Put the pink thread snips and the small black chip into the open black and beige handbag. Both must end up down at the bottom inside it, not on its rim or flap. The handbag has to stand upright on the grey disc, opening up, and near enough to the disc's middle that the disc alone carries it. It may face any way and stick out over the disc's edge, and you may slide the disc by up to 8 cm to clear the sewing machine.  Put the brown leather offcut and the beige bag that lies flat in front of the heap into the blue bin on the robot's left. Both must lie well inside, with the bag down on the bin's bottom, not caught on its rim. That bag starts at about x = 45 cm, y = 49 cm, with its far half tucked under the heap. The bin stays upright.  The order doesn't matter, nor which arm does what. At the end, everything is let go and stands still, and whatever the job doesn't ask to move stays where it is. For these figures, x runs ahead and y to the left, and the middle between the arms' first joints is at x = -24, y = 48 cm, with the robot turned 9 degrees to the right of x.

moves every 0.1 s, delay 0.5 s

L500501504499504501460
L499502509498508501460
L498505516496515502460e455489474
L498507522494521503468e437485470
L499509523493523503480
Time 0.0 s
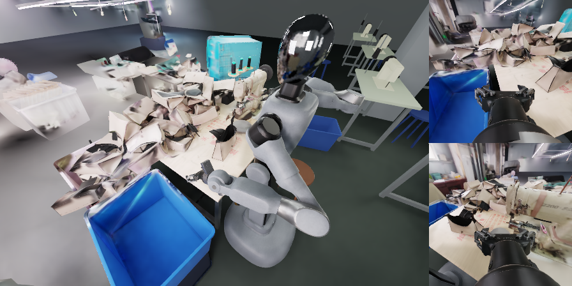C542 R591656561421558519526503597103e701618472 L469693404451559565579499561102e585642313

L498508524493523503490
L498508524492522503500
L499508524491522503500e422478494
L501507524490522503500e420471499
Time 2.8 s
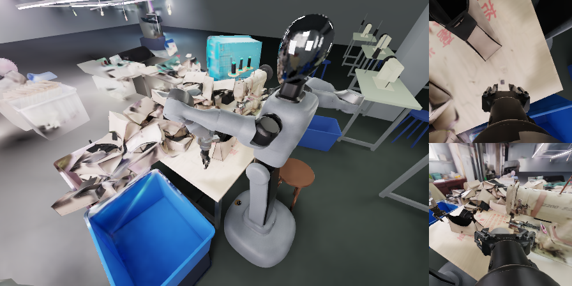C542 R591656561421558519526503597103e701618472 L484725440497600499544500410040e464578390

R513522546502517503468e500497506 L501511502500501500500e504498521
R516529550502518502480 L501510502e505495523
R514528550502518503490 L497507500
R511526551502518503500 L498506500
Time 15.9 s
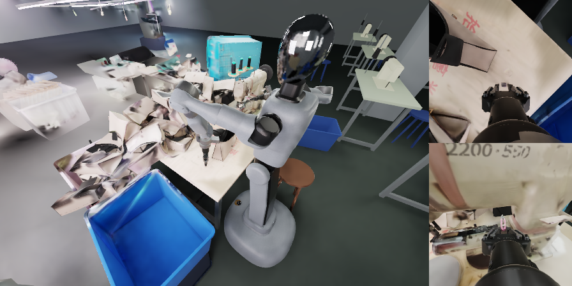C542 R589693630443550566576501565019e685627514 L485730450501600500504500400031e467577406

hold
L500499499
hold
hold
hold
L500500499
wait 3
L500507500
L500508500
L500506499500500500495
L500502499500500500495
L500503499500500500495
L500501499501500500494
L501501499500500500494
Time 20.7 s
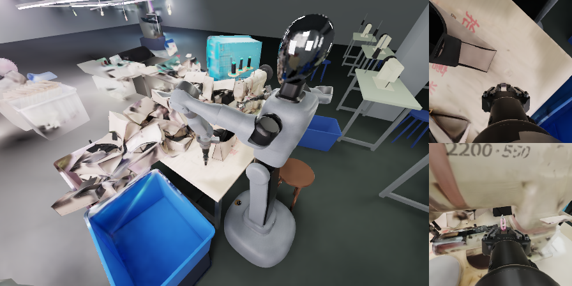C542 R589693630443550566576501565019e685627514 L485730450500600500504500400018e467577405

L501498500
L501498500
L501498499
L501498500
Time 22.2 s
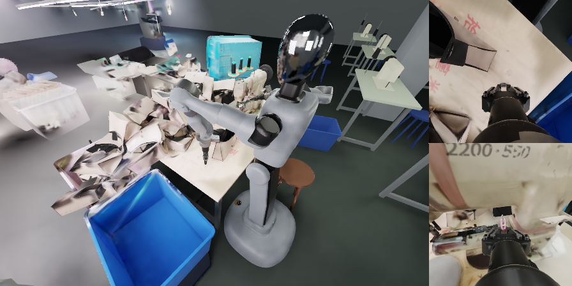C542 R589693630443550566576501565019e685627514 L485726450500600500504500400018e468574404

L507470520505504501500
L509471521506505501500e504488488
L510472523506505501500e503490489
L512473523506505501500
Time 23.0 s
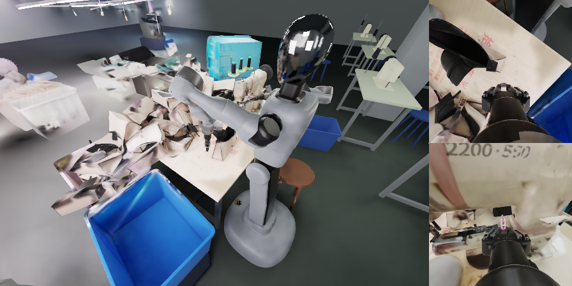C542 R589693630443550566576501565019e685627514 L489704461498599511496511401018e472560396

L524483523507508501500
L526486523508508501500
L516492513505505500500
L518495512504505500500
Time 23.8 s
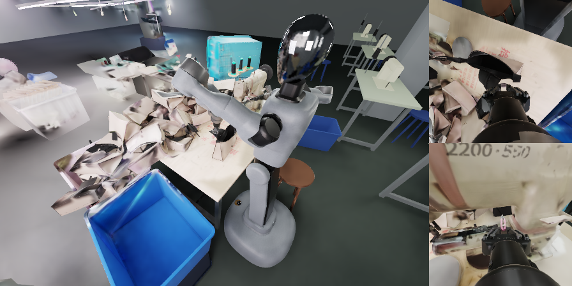C542 R589693630443550566576501565019e685627514 L504687480499595531478530407018e476554396

L520502511504505500500
L516503509504504500500
L514505509503504500500
L514505508502504499500
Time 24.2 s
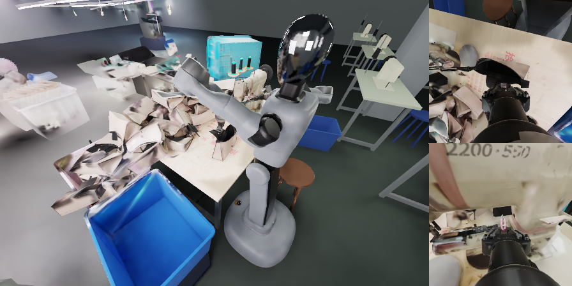C542 R589693630443550566576501565019e685627514 L511685486501593538471536412018e476555399

L511504508503503499500
L508503507502502500500
L506503504
L505502504501501500500e495509502
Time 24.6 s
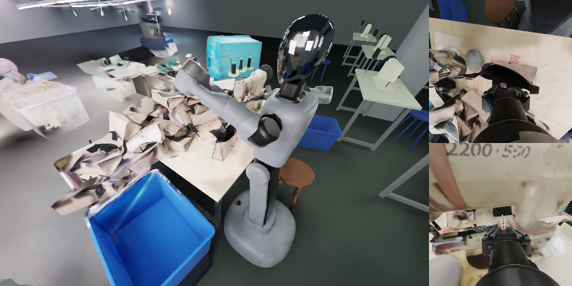C542 R589693630443550566576501565019e685627514 L518686491503590543465542416018e476557403

L504502504502501500500e494510500
L505502503502501500500
L506502504
L506502504501502499500
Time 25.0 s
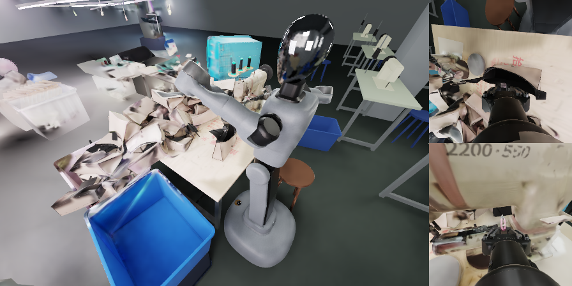C542 R589693630443550566576501565019e685627514 L523687494506589545462544419018e476559406

L504501503
hold
hold
hold
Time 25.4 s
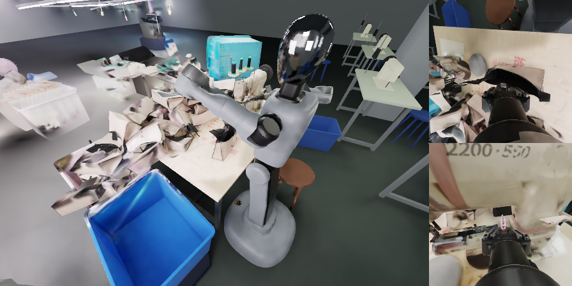C542 R589693630443550566576501565019e685627514 L524688495506588547461546420018e475562407

L500506502
L501511504
L502522506
L502530509
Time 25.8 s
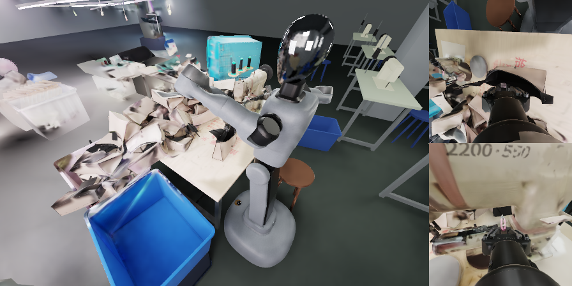C542 R589693630443550566576501565019e685627514 L526688496507588548460547421018e475563409

L502534509
L502533510e494535518
L502533510e493538515
L503533510
L501532511
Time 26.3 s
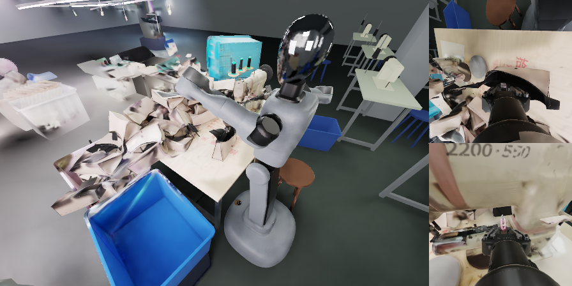C542 R589693630443550566576501565019e685627514 L527694498508587548460547421018e474567413

L500534510
L499533510e498537508
L501532507e497538505
L501520504
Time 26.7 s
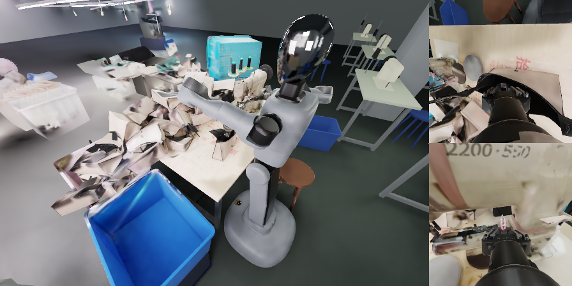C542 R589693630443550566576501565019e685627514 L528708502508587548460547421018e473580421

L500507503
L500502502500500501514
L501501501500500501511
L501501500500500500508e498504498
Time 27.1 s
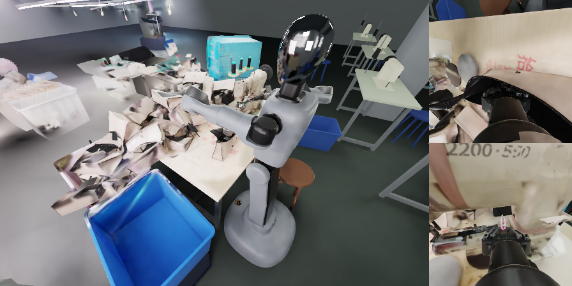C542 R589693630443550566576501565019e685627514 L528721507508587548459547422018e473592426

Le498504497
hold
hold
hold
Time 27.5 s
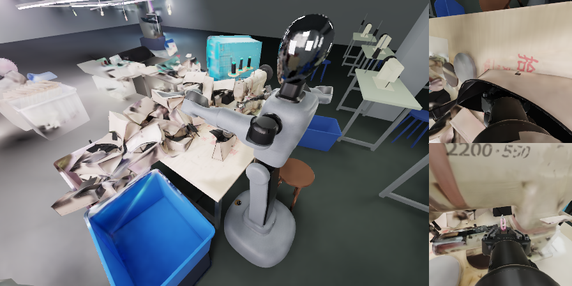C542 R589693630443550566576501565019e685627514 L528724508507587548460547421025e473597427

hold
hold
hold
hold
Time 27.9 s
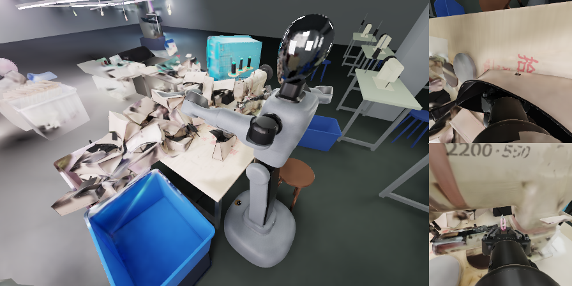C542 R589693630443550566576501565019e686627513 L529725508507587548460547421029e473597426

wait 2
R503493497 L499492498
R505486495 L499485495
R514483483 L499470492
R522485472 L499459488
R527490461499499501490 L500452486e490473470
R526491455499497501490 L500452484e490475467
R519493447499494502490 L499451482
R511494441498491503490 L497449481499501501500
R501497438497489504490 L494453473496502505500
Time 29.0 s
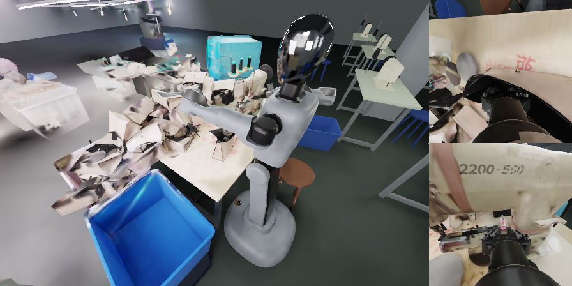C542 R593688626443550566576500565019e689627507 L527716505506587548460546421029e471592422

R496499438497488504490 L491456467495503508500
R489503438496486504490 L485463461492503511500
R486505440496485504490 L480469458490503513500
R482506441496484503490 L470478459489503515530
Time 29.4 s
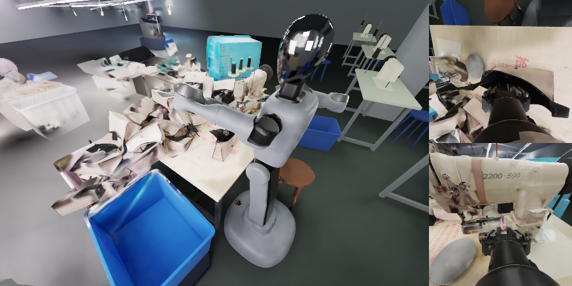C542 R601685606438549561571504570019e696627487 L525696499506588547460546420029e468579409

R480508440495484503490 L460486460488503516530
R476507441495483503490 L451494461486503517520
R475508441496483503490 L446497463486503518505
R473507442496482503490 L444499463486502518500
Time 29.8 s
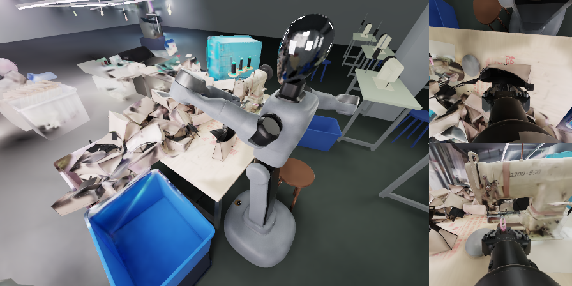C542 R598685581424547545555511582019e700623474 L519680484496593538453531418029e472562398

R471507442496481502490 L444499463486502517500
R469505444497480501490 L445499463486502517500
R468504443497479501490 L446498464487502517500
R466501444498478501490e494504534 L461499472490502513500e503498506
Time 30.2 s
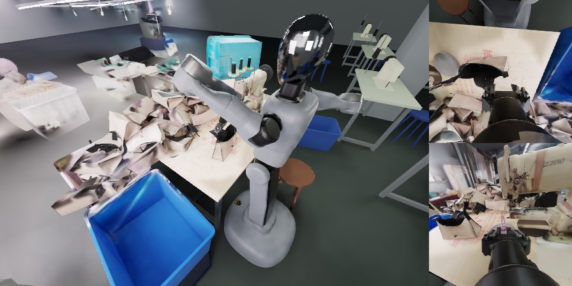C542 R589687557414545522533518592019e701619471 L502675468475595521444503417058e478550393

R464499446498477500490e491505542 L474500480493501508500e500501504
R462496449500476498490 L490502490496500503500
R461495450502475497490 L497501496
R463493455505476496490
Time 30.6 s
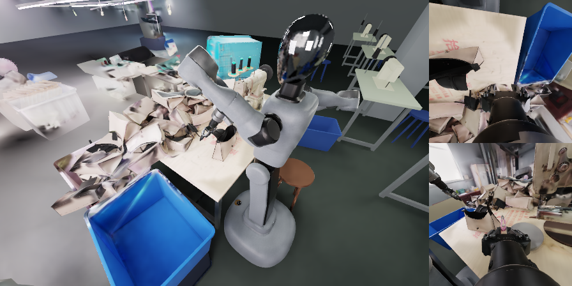C542 R577690533410544495506523597019e700617479 L479674453452587504444473422058e483544394

R466493459507476495490
R470491466509477493490
R473490471511478492490
R474488478513479492490
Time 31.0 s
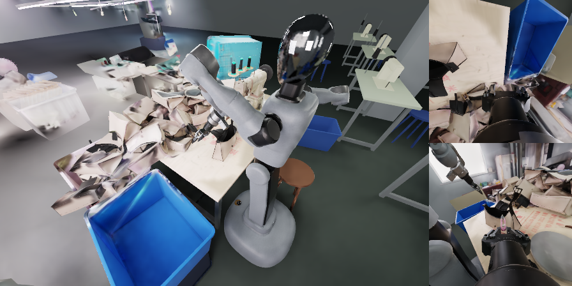C542 R563690512417545466475525594019e695617497 L470674446443582497447460425058e484544396

R476488482514480492490
R475487490516482492490
R475488495517483492490
R474487499518484493490
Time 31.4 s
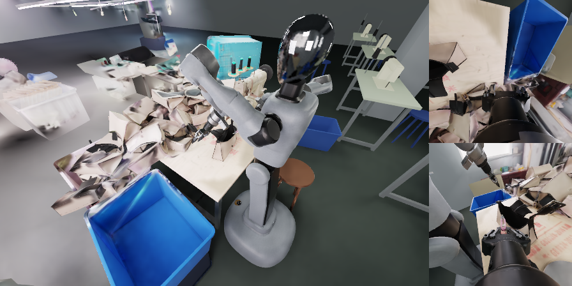C542 R549687497437557447448519583019e679610525 L470674446443582497447460425058e484544397

R473488502519485493490
R473487503520486493490
R473487504520487492490e423442487
R479490503515490494490e439448481
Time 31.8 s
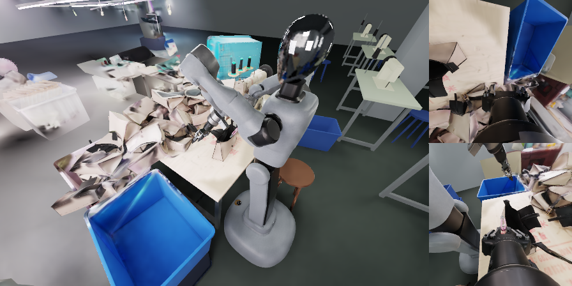C542 R540683490460575447429512570019e652592546 L470674446443582497447460425058e485544397

R486494505511493496490
R495498503505497498490
R497498501e494491494
Re499493496
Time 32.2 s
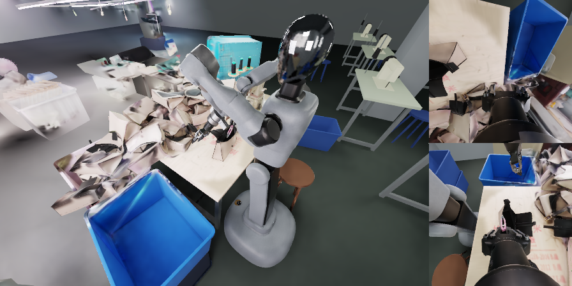C542 R530678491479590463417504556019e623574550 L470674446443582497447460425058e485544397

R499500502
hold
hold
hold
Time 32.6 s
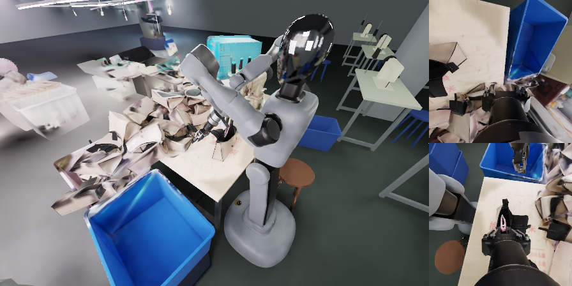C542 R525676491486595473413501549019e607561545 L470674446443582497447460425058e485544397

hold
R500508501 L499500501504500497500
R500516501 L498500502508500495500
R502532501e480501498 L496500503516500491500
R501543501500501499490e473504498 L496501506522500487500
R504547503 L496501503523499485500
R503545501 L496501504523500484500
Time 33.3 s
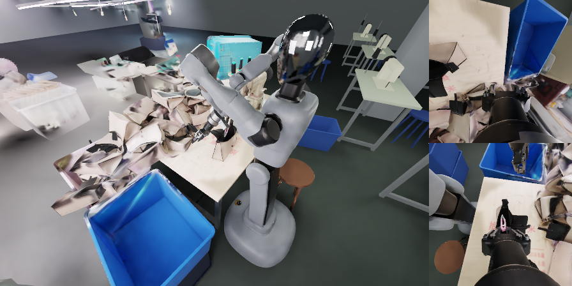C542 R525676491486595473413501549019e606560544 L469674446444582498447461425058e484544394

R502541501 L496501505524499484500
R502539500e477516501 L495500506524499484500
R502536501e478515500 L494500506524499485500e520583418
R503534502 L491500506525498485500e529610425
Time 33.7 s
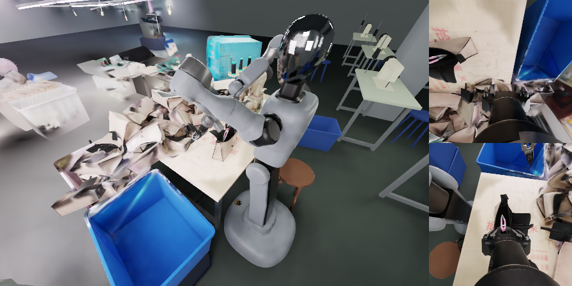C542 R524689492485595474413500549019e599562544 L467674449456588520443490419058e480550369

R502522501 L493500507525498484500
R502511500 L495498513527500483500
R500503500500500500514 L487499505526499484500e505478500
R500500499500500500514 L485504501524498484500
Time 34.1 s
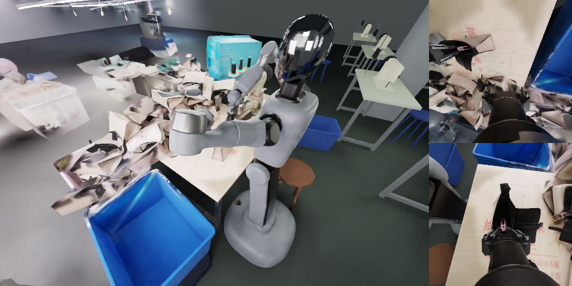C542 R524705493485595474413500550019e591570545 L466675452476583551445531423058e483570333

R501489499500500500511e501487495 L486504501522498485500
R501478499e506480494 L489504503523499485500
R501465499 L489505503521498484500
R503457498 L488506503519496483500
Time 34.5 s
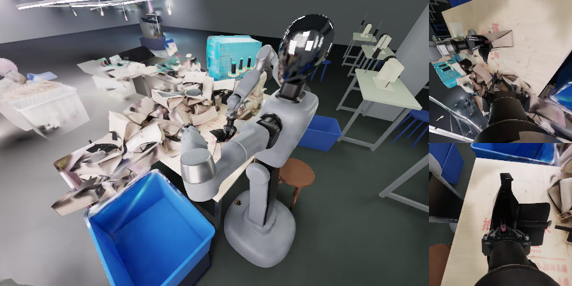C542 R524713493486595474413501550020e587574546 L465673456494562578457569442058e491590316

R511465492495499504509 L488503504516495481500
R521477486491499507509 L490505503512496478500
R526490487491501504506 L491504504508495477500
R519494489493500502500 L491503504505495475500
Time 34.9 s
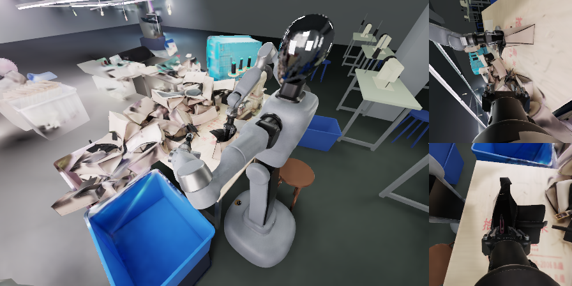C542 R525707493486596474413501550031e589570545 L461673458504531595476593471058e491600315

R510497494497500501500 L494503504503496474500
R504499498 L493504504502495474500
L497502504501496481500
L499501503501498488500
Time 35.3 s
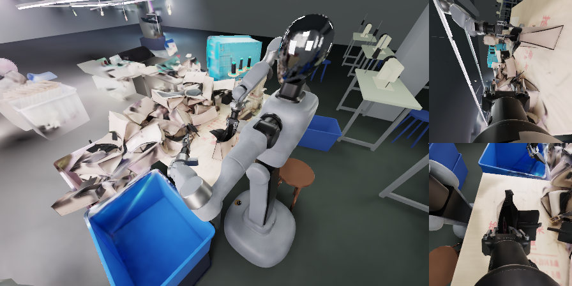C542 R530695490481592467413500550038e602564545 L458674460503509600508599491058e492618316

L501498502501500494500
L501498502
hold
hold
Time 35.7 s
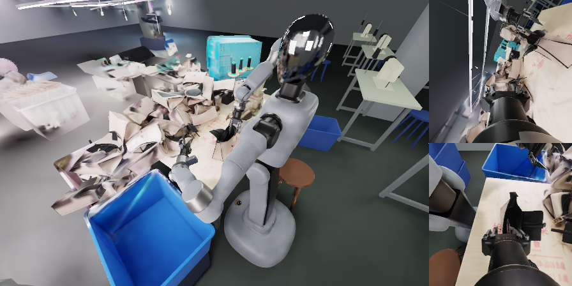C542 R533694488479591463413501550039e608565547 L454676461497504600544590497058e492623316

hold
hold
hold
hold
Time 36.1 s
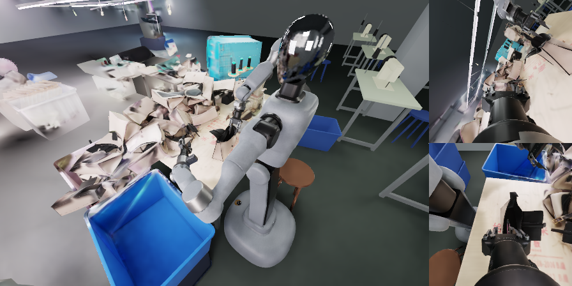C542 R533694488479591463413501550039e608565547 L454677462497504600551586498058e492624317

hold
R500508499 L500500500500499495500
R500516499500499500500 L500501500501499490500
R502524498 L502501502502499481500
R501527499 L501502503503498473500
R501527499 L502502502503498471500
R501524499 L501503502503498471500
R501514500e495513504 L501502503503498471500
R501506500e500508503 L502503503503498471500
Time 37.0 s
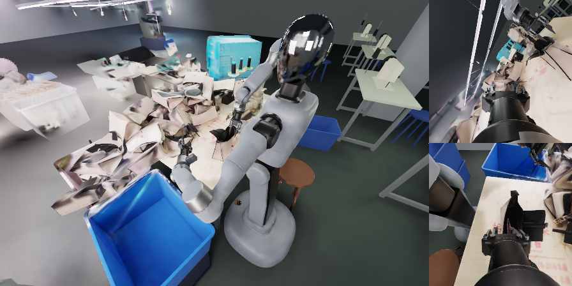C542 R533698488479590463413500549039e606567547 L454676462496503600562579500058e492624317

R499501499499500500461 L502503502502498471500e507510498
R499501499499499500461 L502503503502499470500e508512498
R499498500500499500473 L501500503503498470500
R499495500500500500493 L501501502503498471500
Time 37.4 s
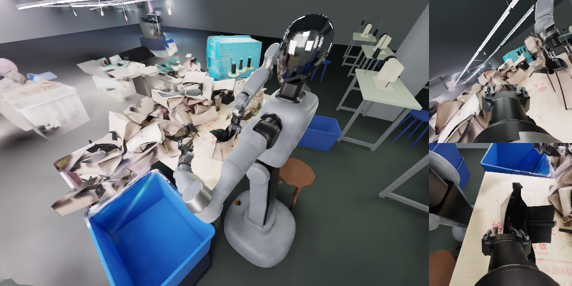C542 R533707488480591463413501549039e601573549 L454677463493500600589545507058e492626318

R499482500500501500492 L503502502503498471500
R499469500499501501492 L502502503503498470500
R502467508500509502492 L503501503503498470500e506509499
R506472517500517501492 L502501503503498471500e507509498
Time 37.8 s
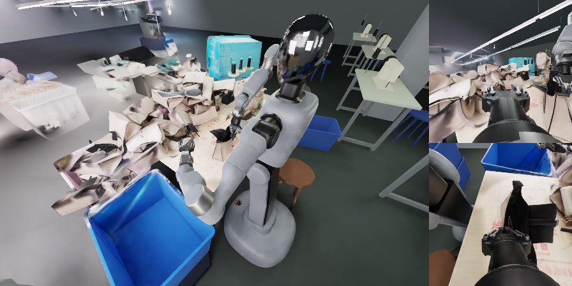C542 R534708488480590462413501549009e601574549 L454678464489500599599500511058e494629317

R511482521500520501492 L503501503504498471500
R511489524500522501492 L502501503503498471500
R514495524499523500492 L503506506503497471500
R513498524499522501492 L503508510502495473500
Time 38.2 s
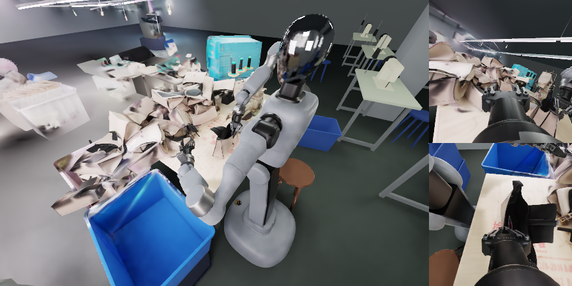C542 R534701489479591463415501552009e607571549 L454679465486501599589456513058e495631317

R513500525499522501492e537505492 L505517516501492475500
R513501526499523501492e532502490 L507520521500489477500e516535508
R514503528501522501492 L509528529498486479500
R514503526500522501492 L509532534497484481500
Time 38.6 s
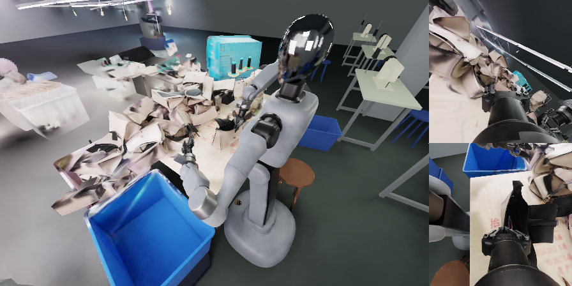C542 R539695499469591472435501576009e627570548 L454680466482503598560421513058e497634317

R515503524499523501492e530509490 L511537539496483482500
R514503525499523501492e522502489 L511540541495482483500
R516503527500522500492 L511540541495481485500e531557556
R516503527500522500492 L509540540495481486500e534552562
